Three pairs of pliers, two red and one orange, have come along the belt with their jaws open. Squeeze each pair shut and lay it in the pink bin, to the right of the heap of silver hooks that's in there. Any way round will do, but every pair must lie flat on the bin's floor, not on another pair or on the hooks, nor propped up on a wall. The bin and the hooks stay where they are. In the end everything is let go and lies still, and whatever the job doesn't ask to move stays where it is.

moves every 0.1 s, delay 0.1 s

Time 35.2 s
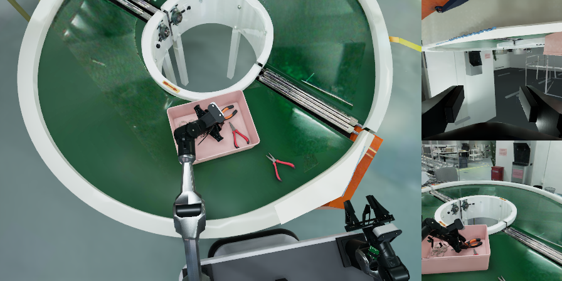C575 R628720266478517596403493478071 L510743345550570551441485579034

L498498500
L498499500
L498499500
hold
L498499500
L498499500500500500514
L499499500500500500513
L499499500500499500510
L498499502
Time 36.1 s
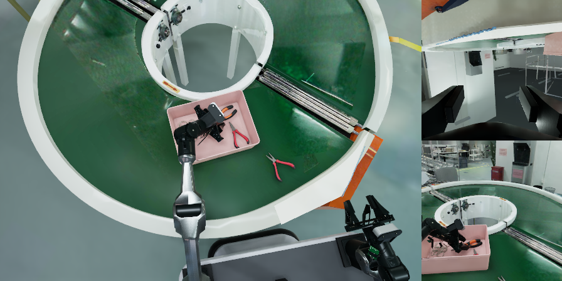C575 R628720266478517596403493478071 L510743344550570550441485579045

L498499502
L498500502
L498491502502499500500
L498483502503499500500
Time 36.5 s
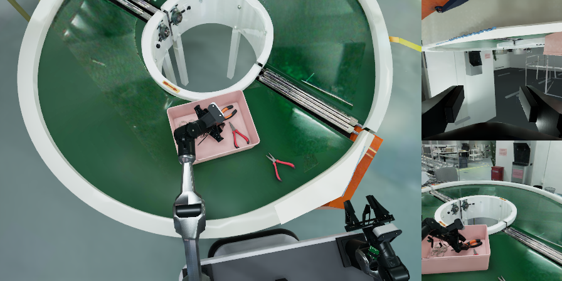C575 R628720266478517596403493478071 L510743344550570550441485579045

L502471499503498499508
L506462497502497499508
L518461488496493498514
L530464480490491497510
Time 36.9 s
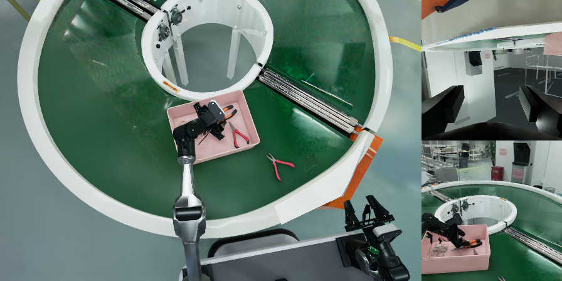C575 R628720266478517596403493478071 L511734344550568554438484577055

L538469475486487496512
L539474472484485497509
L534479473486484498505
L529484474487483499500
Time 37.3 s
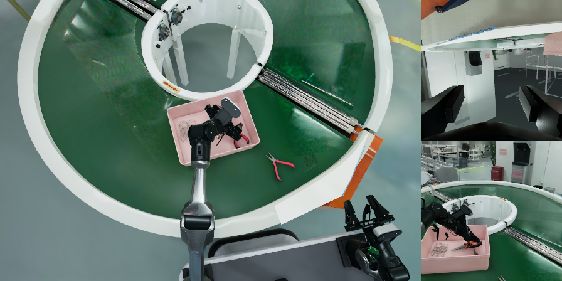C575 R628720266478517596403493478071 L524721336546573550428497570070

L519490482491486500500
L519493482491485500500
L520495481491483501500
L516498485493485501500
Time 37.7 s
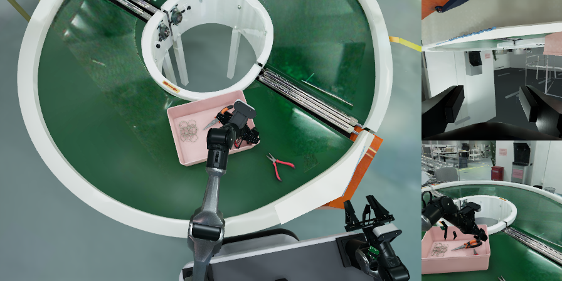C575 R628720266478517596403493478071 L534714328540578549418506557070

L518499483494485502500
L519501481494483502500
L514503487495485503500
L516505485496484503500
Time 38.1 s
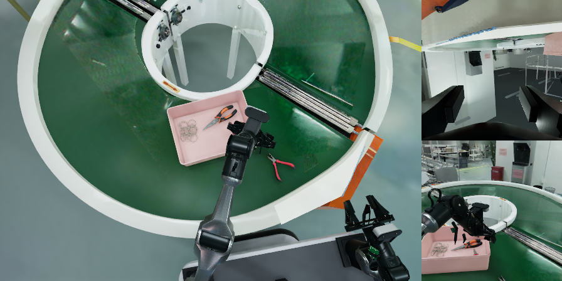C575 R628720266478517596403493478071 L543711321533581548410512542070

L517508483496481503500
L511508490497484504500
L513510489499483504500
L514513487499481504500
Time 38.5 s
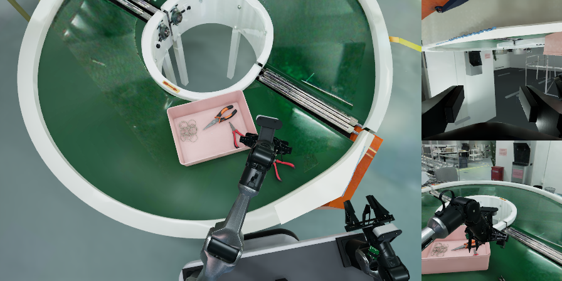C575 R628720266478517596403493478071 L551712313526584547405515526070

L515518484499477504500
L518519484501477504500
L516522486503477504500
L513523488504476505500
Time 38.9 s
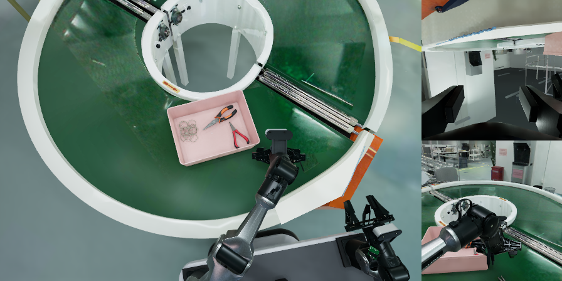C575 R628720266478517596403493478071 L560716303516587547401516503070

L510523490506476505500
L508523492507477505500
L500519500507484506500
L498518502508486506500
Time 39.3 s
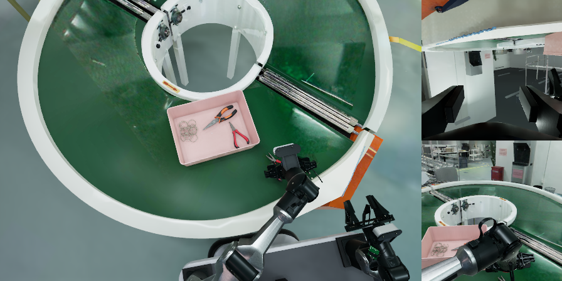C575 R628720266478517596403493478071 L567721295505587549404518478070

L498520503509487507500
L497520504509486507500
L498518504510489508500
L496516505510491508500
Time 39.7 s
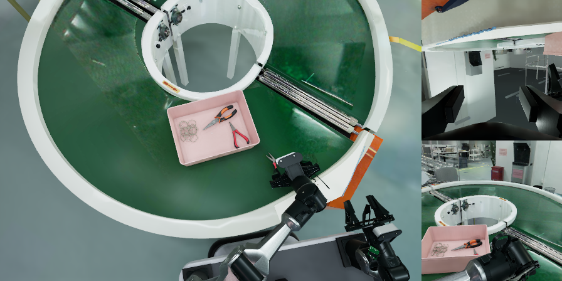C575 R628720266478517596403493478071 L570725291498585553409520464070

L494514507509492508500
L493512509509494509500
L492511510508495509500
L491511510509495510500
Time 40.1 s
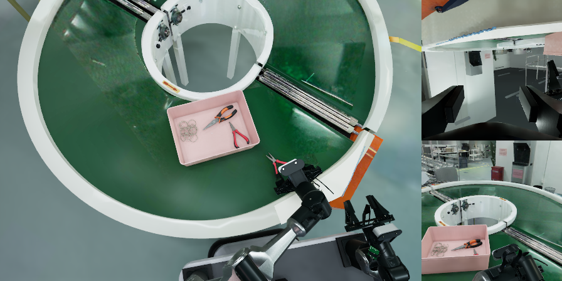C575 R628720266478517596403493478071 L572728289494583555413523456070

L491512509509495510500
L490511510508496510500
L489509511507498510500
L488506513507499511500
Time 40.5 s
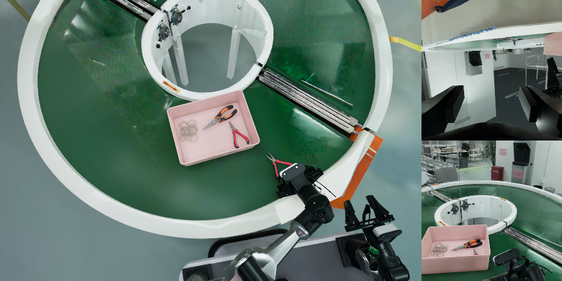C575 R628720266478517596403493478071 L574730287492582557416525452070

L487505514507500511500
L487505514507501511500
L487505514506501511500
L489503513506501510500
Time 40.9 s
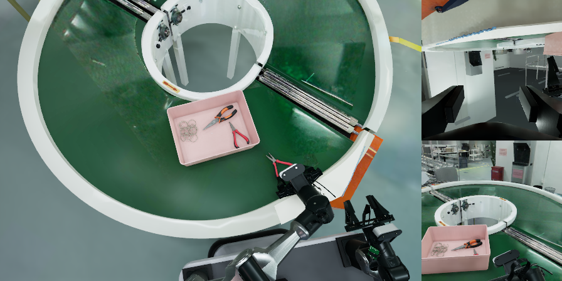C575 R628720266478517596403493478071 L573731288490581558416524451070

L491500510505501508500
L493496508504501505500
L495495505503500503500
L496497503
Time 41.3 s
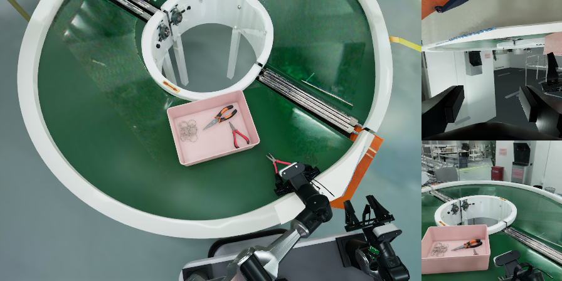C575 R628720266478517596403493478071 L571732290486578561414521453070

L497498501
L498499500
hold
hold
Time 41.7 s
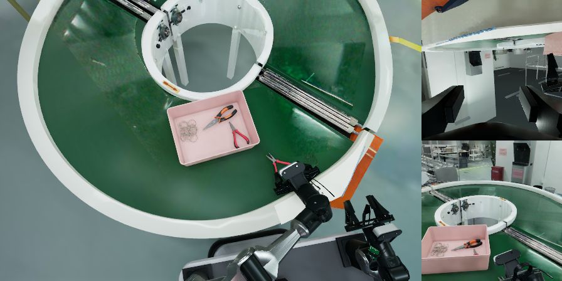C575 R628720266478517596403493478071 L571731291485577562414520454070

L498503507499500501500
L497506515
L496512524498500502500
L493516531497500502500
L494521524496500502500
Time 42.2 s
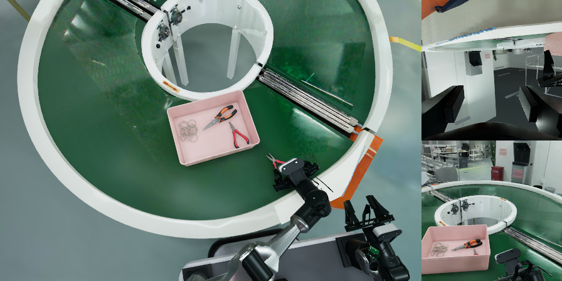C575 R628720266478517596403493478071 L570734295484577561413518454070

L497523513495500502500
L500521505495500502500
L502518502495500501500
L502513500496500501500
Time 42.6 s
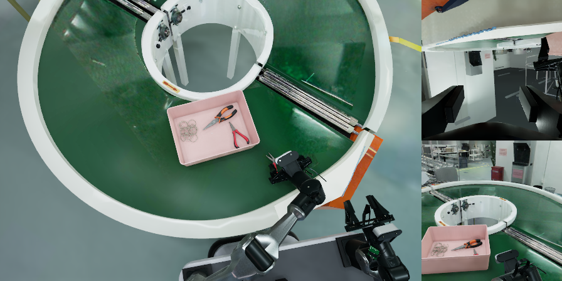C575 R628720266478517596403493478071 L568743300480580557413512453070

L503510499496500500500
L502504499
L502500499
L502499500
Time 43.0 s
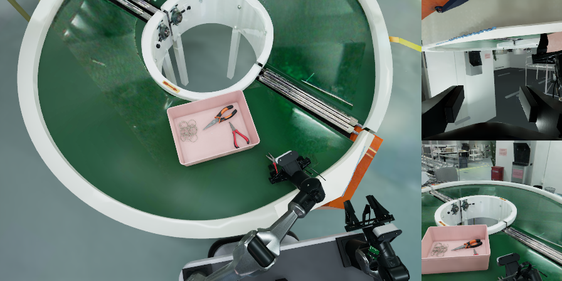C575 R628720266478517596403493478071 L569746300479581555412509453070

L502498500
L501498500
L500499500
hold
